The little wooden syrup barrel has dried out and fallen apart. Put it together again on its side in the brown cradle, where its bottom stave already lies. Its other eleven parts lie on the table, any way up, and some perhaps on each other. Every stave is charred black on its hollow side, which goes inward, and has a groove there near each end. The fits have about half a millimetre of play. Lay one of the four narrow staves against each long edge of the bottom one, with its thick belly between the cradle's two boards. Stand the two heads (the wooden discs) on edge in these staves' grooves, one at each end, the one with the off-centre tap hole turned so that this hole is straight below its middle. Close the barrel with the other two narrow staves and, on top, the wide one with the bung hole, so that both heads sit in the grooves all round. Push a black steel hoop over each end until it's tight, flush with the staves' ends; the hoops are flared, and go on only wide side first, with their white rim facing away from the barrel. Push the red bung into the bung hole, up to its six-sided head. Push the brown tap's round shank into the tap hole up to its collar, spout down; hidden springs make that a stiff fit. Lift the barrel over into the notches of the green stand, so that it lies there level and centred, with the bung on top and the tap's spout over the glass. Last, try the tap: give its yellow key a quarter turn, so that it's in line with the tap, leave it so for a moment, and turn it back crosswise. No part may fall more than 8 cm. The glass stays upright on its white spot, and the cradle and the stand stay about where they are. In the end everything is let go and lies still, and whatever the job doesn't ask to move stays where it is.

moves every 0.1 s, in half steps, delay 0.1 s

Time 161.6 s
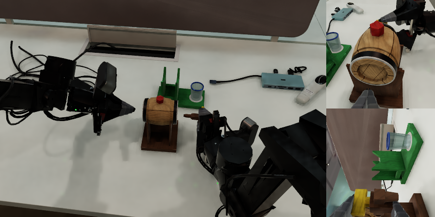C546 R524629369479505598498600494038 L486633368594534511512500401000

R482482498508496501490
R488482499506496501490
R492482499506496500490
R492484501506496500490
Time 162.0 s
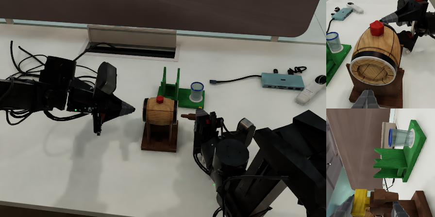C546 R522629369479504598498600496038 L486633368594534511512500401000

R492484501506494501490
R492482501504494502490
R492484501504496502490
R496486500
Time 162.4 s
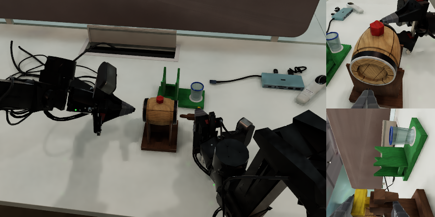C546 R522628369478503598498600496038 L486633368594534511512500401000

R498490500
R498492500
R500496500
hold
